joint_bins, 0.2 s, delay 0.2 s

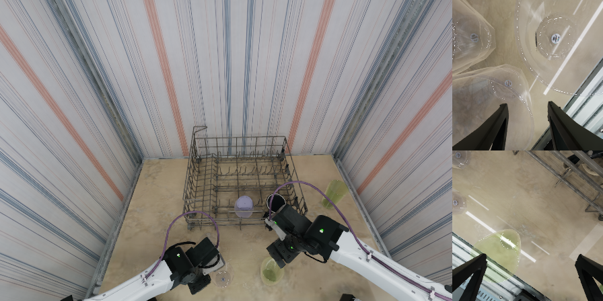R joints 46 73 64 -65 2 9, 188 -123 174, 23 18 -96, 60 -80 -1, 90. L joints -51 64 39 -55 -2 10, 128 158 79, 14 -10 -99, -86 -50 -7, 38. Camera -57 44 898, 70 2 -72, -1 -100 -3

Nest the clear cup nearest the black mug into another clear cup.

132 132 131 125 127 125 255 128 128 128 128 128 128 108
